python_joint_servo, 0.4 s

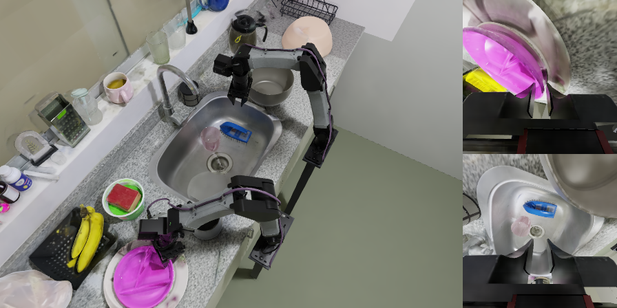R joints 10 112 97 -70 14 84, 381 -172 261, 11 -23 -97, -96 -28 -4, 30. L joints 37 100 62 -32 -8 65, 259 492 199, 20 31 -93, -41 -84 -36, 24. Camera -17 549 1223, 26 -44 -86, -86 -52 0
right.servo_j([0.168, 1.963, 1.686, -1.228, 0.249, 1.458])
right.gripper.move(0.030)
left.servo_j([0.642, 1.749, 1.086, -0.557, -0.131, 1.127])
left.gripper.move(0.024)

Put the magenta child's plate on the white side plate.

left.servo_j([0.612, 1.602, 1.271, -0.890, -0.140, 1.098])
left.gripper.move(0.044)
